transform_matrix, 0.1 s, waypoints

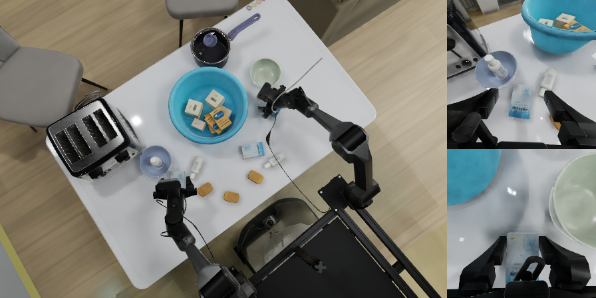R 516 -249 21, 38 15 -91, 36 -93 -1, 55. L 467 247 103, 62 -32 -72, -53 -84 -9, 80. Camera 299 137 1258, 13 -10 -99, -61 -80 0
right matrix: 0.854 0.357 0.379 0.516 0.324 -0.934 0.151 -0.249 0.408 -0.006 -0.913 0.021; gripper: 0.055
left matrix: 0.577 -0.535 0.617 0.467 -0.440 -0.840 -0.317 0.247 0.688 -0.088 -0.720 0.103; gripper: 0.080

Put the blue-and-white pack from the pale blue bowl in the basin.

right matrix: 0.848 0.368 0.380 0.516 0.336 -0.930 0.150 -0.238 0.409 0.001 -0.913 0.064; gripper: 0.052
left matrix: 0.581 -0.596 0.554 0.447 -0.433 -0.803 -0.410 0.264 0.689 -0.002 -0.724 0.069; gripper: 0.081
